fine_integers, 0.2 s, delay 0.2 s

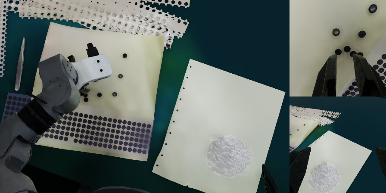R 166 -275 175, 88 40 -26, 40 -92 -6, 82. L 311 137 31, 9 -15 -99, -90 -43 -2, 20. Camera 103 -18 960, 21 2 -98, 8 -100 0
16632,-27466,17498,-22504,-4104,-16937,8220,31138,13707,3093,25825,-16300,2360,1990

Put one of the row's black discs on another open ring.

16624,-27459,17505,-22499,-4107,-16937,8220,28403,16112,2682,25013,-17689,1643,2034
